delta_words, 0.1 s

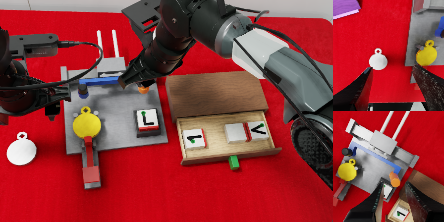R 38 568 392, -17 96 20, 76 0 65, 40. L -176 589 297, -1 100 7, 98 0 18, 74. Camera 690, 11 87 48, 99 -13 0

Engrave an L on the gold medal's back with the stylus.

R up 3 away 3 tipaway 1 tipleft 1 open 1 L open 1
